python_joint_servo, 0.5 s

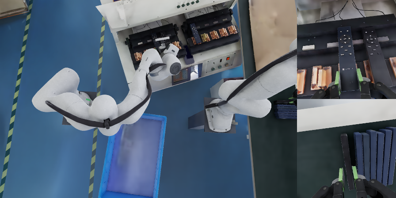R joints -27 13 -51 -145 21 151 -7, 71 -929 65, 0 0 -100, -100 -4 0, 21. L joints 51 -69 -112 -111 -26 139 -78, 373 -44 86, 66 24 -71, 35 -94 1, 35. Camera -217 3 1258, 20 0 -98, 5 -100 1
right.servo_j([-0.474, 0.221, -0.892, -2.524, 0.367, 2.640, -0.124])
right.gripper.move(0.021)
left.servo_j([0.897, -1.211, -1.946, -1.937, -0.453, 2.434, -1.354])
left.gripper.move(0.035)

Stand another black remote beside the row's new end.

right.servo_j([-0.276, -0.161, -0.913, -2.736, -0.256, 2.623, 0.038])
left.servo_j([0.802, -1.214, -1.867, -1.918, -0.268, 2.452, -1.145])
left.gripper.move(0.015)
